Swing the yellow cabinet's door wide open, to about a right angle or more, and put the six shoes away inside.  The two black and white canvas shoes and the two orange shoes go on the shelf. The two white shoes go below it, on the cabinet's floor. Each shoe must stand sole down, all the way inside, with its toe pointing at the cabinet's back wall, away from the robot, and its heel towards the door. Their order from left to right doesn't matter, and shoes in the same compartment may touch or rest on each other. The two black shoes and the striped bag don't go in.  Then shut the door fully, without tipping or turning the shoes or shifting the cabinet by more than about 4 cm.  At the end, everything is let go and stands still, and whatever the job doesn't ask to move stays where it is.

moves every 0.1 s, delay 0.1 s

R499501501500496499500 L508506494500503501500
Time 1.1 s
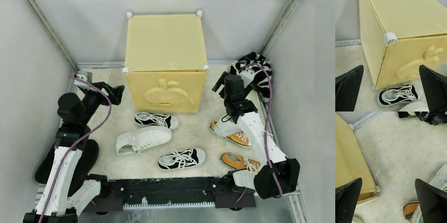C562 R571688380528547584586526457086 L449654366535499594590473466086

R498502503499492498500 L516511488500507501500
R496503505499488496500 L526518480501511502500
R496501507500485495500 L532518475503514503500
R495500508501483494500 L535516473504515503500
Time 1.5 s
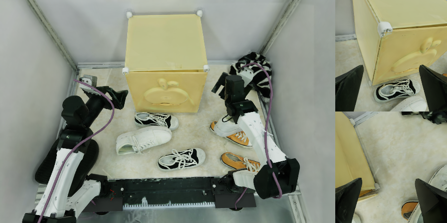C562 R570689380525549584588524460086 L452659364538502592589472464086

R494499509502481495500 L534514473506515504500
R494497510502480495500 L533515474507515504500
R493496510503480495500 L532517474508515505500
R494495510503484496500 L524509481508512503500
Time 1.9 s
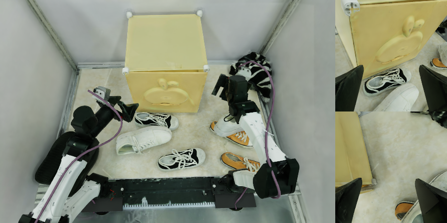C562 R569691381512550586595519475086 L464669354553504585582475449086

R493496510504483496500 L523509481509512504500
R493497509503483496500 L523510480509512504500
R493497509504481496500 L528516475509515505500
R494496508504485496500 L523511480508512504500
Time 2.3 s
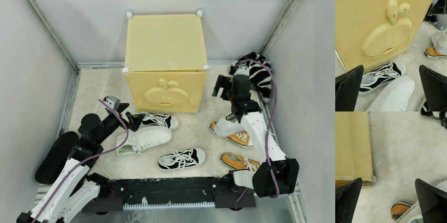C562 R568692382501550586598517489086 L472676348563504578577480439086

R493496508504483497500 L521511481509512504500
R492496508504482497500 L521513480510512504500
R493496508504481497500 L524519475510515504500
R494495508504484498500 L520513479509512503500
